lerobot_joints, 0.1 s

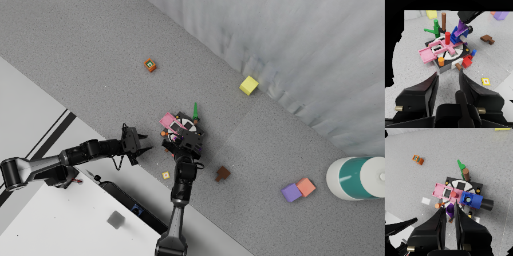R joints 28 103 -103 14 61 17, 396 -32 166, 43 42 -80, 29 -90 -32, 14. L joints -33 76 -53 -6 22 5, 308 69 120, 64 -45 -63, -59 -81 -2, 39. Camera 274 -165 1503, 13 9 -99, 61 -79 1
{"right_j1.pos": 28.0, "right_j2.pos": 103.2, "right_j3.pos": -102.5, "right_j4.pos": 13.5, "right_j5.pos": 60.7, "right_j6.pos": 16.8, "right_grip.pos": 14, "left_j1.pos": -32.8, "left_j2.pos": 75.6, "left_j3.pos": -52.5, "left_j4.pos": -6.3, "left_j5.pos": 21.5, "left_j6.pos": 5.3, "left_grip.pos": 40}

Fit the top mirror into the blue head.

{"right_j1.pos": 28.3, "right_j2.pos": 107.0, "right_j3.pos": -109.4, "right_j4.pos": 8.8, "right_j5.pos": 64.0, "right_j6.pos": -2.2, "right_grip.pos": 0, "left_j1.pos": -32.1, "left_j2.pos": 76.4, "left_j3.pos": -53.6, "left_j4.pos": -7.9, "left_j5.pos": 23.3, "left_j6.pos": 6.0, "left_grip.pos": 40}
